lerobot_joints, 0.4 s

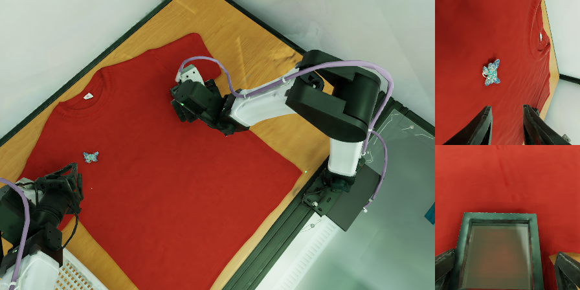R joints 19 111 52 14 26 23, 451 -229 27, 74 -21 -64, -27 -96 1, 83. L joints -11 116 74 -2 28 -66, 494 127 81, 53 -59 -61, 42 -44 79, 29. Camera 141 2 747, 20 -22 -95, -75 -66 0
{"right_j1.pos": 18.8, "right_j2.pos": 111.2, "right_j3.pos": 52.2, "right_j4.pos": 13.8, "right_j5.pos": 25.9, "right_j6.pos": 23.2, "right_grip.pos": 90, "left_j1.pos": -10.8, "left_j2.pos": 115.7, "left_j3.pos": 74.0, "left_j4.pos": -2.1, "left_j5.pos": 28.0, "left_j6.pos": -66.3, "left_grip.pos": 32}

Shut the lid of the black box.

{"right_j1.pos": 18.7, "right_j2.pos": 111.7, "right_j3.pos": 52.2, "right_j4.pos": 13.6, "right_j5.pos": 25.2, "right_j6.pos": 23.1, "right_grip.pos": 91, "left_j1.pos": -10.8, "left_j2.pos": 115.7, "left_j3.pos": 74.0, "left_j4.pos": -2.1, "left_j5.pos": 28.0, "left_j6.pos": -66.3, "left_grip.pos": 33}
